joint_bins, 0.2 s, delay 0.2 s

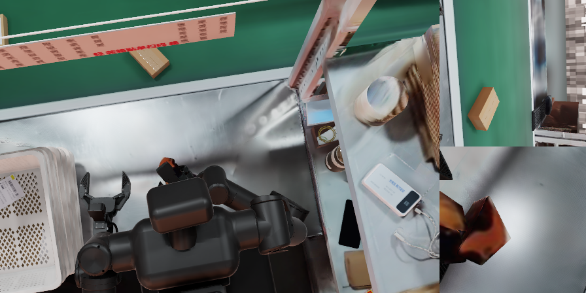R joints 1 -20 47 -133 -72 68 -72, 231 42 109, 44 28 -85, 53 -85 0, 76. L joints 73 10 8 -149 8 -3 -3, 268 234 263, 96 -11 -25, -12 -99 -1, 108. Camera -11 -88 1992, 17 -3 -99, -15 -99 0

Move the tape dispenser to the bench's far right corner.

126 136 98 134 148 137 150 82 128 128 128 128 128 128 128 255
